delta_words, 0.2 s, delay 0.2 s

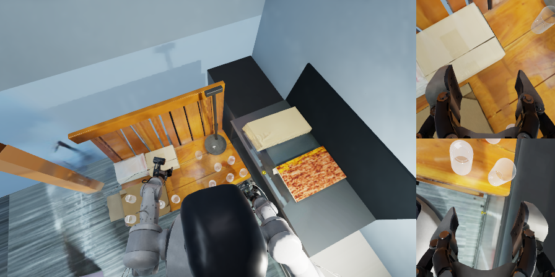R 241 1210 222, -23 70 68, 79 -27 55, 76. L -281 1160 337, 12 66 75, 99 0 -15, 76. Camera 1359, -1 91 42, 100 1 0

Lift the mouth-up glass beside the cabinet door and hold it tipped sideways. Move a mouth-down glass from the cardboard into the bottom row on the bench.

R down 5 away 19 tipnear 2 ccw 14 tipright 12 close 1 L left 39 down 12 near 51 tipnear 4 cw 1 tipleft 1 close 1
